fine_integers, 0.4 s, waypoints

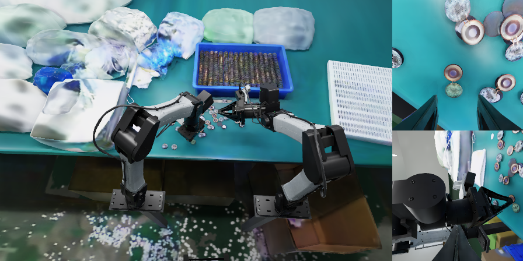R 311 -35 181, 8 98 -20, -1 -20 -98, 0. L 272 81 44, 2 1 -100, 80 -60 0, 44. Camera -176 34 906, 48 3 -88, 5 -100 -1
31109,-3469,18133,-17678,614,-614,0,27187,8051,4384,-28093,-13964,-299,4403

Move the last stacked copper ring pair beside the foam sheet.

31109,-3468,18134,-17678,609,-618,0,26147,7480,1642,-28207,-13874,131,4306
